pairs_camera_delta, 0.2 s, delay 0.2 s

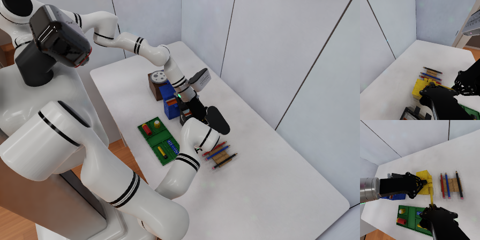R 48 87 883, -2 15 99, 52 85 -11, 7. L 109 22 908, 53 76 38, -57 65 -50, 0. Camera 847, 0 -61 -80

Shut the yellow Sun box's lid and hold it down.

R: position x=+13 y=-8 z=+6 rotation rx=+0.0 ry=-0.2 rz=+0.0 grip=-7 | L: position x=+0 y=+0 z=+0 rotation rx=+0.1 ry=+0.0 rz=+0.1
